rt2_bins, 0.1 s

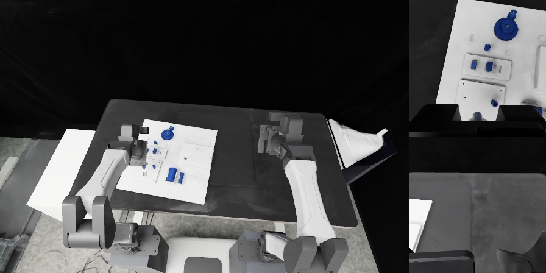R 332 -251 207, 72 1 -69, 1 -100 0, 72. L 290 257 83, 46 0 -89, 2 -100 1, 13. Camera -118 -5 913, 56 1 -83, 5 -100 3

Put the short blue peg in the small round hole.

0 128 128 128 128 128 128 7 128 128 125 129 128 128 255
